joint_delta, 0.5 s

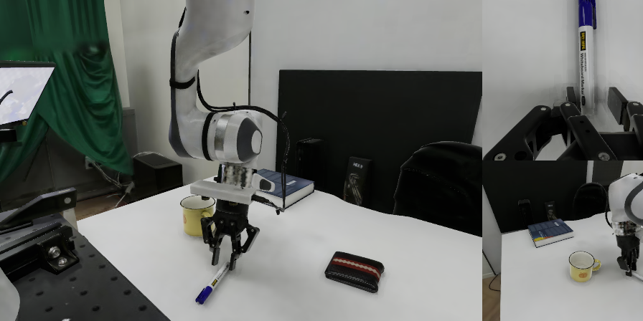R joints 15 67 6 -97 -9 143 6, 454 183 22, -34 -12 -93, -36 93 1, 40. Camera 46 -265 441, 69 67 -28, 69 -72 0

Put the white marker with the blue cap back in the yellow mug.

R502507497509495502500494
